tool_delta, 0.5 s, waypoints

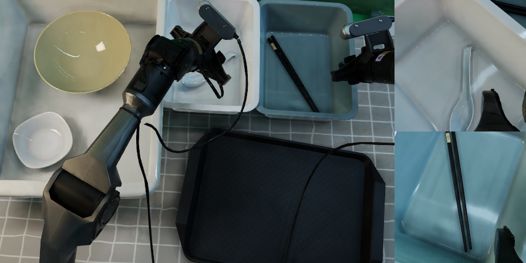R 313 834 482, -16 85 51, 96 0 29, 30. L 33 829 507, 37 78 51, 69 15 -71, 26. Camera 1015, 0 93 38, 100 0 0

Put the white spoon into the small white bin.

R500500500500500500500 L494506494498496500502
